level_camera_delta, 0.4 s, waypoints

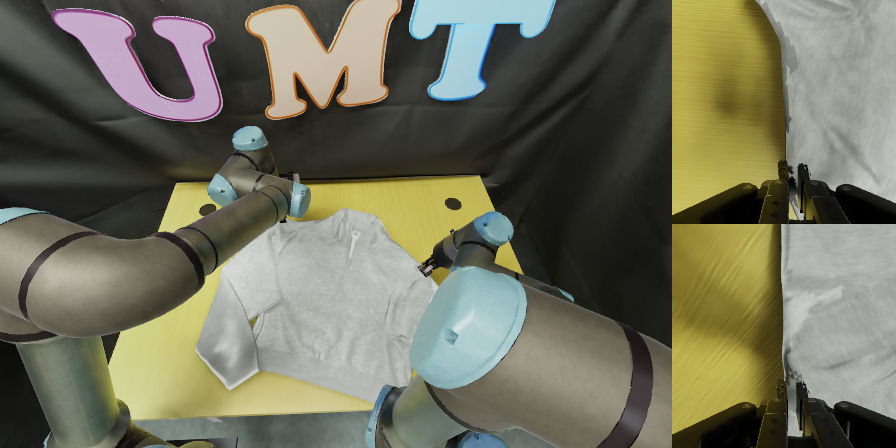R 266 824 474, -23 94 24, -73 -1 -68, 9. L -162 780 619, 13 99 1, 10 0 -100, 9. Camera 901, 1 79 61, 100 -1 0

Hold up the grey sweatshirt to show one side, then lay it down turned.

R500484487506495505491 L496475479500501497491
